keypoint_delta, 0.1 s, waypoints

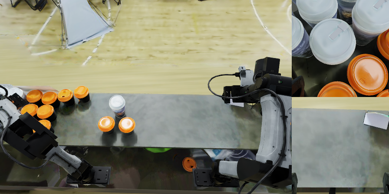R 371 586 397, 1 89 46, 100 -1 -1, 98. L -693 700 416, -55 74 38, 58 2 81, 97. Camera 890, -1 83 56, 100 2 0

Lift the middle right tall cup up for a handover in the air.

R500500500500500500500500500 L485498498505498507499502501
